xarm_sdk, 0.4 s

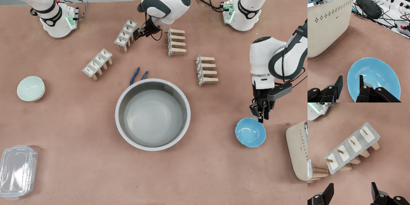R 167 -46 134, -14 -53 -84, -51 76 -40, 71. L 599 501 101, 73 19 -66, 43 -87 22, 34. Camera 830 29 1042, -32 -2 -95, 2 100 -3
right.set_servo_cartesian([167.5, -46.1, 133.5, -154.5, -22.3, -156.5])
right.set_gripper_position(678)
left.set_servo_cartesian([599.2, 500.6, 101.1, 161.3, -46.0, 39.9])
left.set_gripper_position(329)

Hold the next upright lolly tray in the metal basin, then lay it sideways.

right.set_servo_cartesian([144.9, -48.1, 106.4, -177.3, -44.3, -120.2])
right.set_gripper_position(682)
left.set_servo_cartesian([594.4, 503.1, 96.9, 162.5, -45.8, 38.9])
left.set_gripper_position(338)
